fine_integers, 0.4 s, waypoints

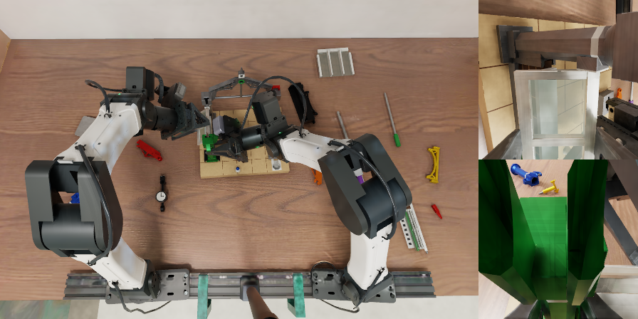R 338 105 86, -12 94 -31, 99 11 -5, 22. L 398 133 101, 21 -68 -70, 4 -71 70, 47. Camera 62 32 784, 33 -1 -94, 0 -100 0
33825,10468,8589,-13662,-14677,-9297,2206,39793,13312,10068,23570,1489,2251,4729

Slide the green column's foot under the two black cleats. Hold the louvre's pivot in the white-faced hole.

34354,10462,8593,-13666,-14824,-9717,0,39808,13294,9991,23591,1584,2432,910
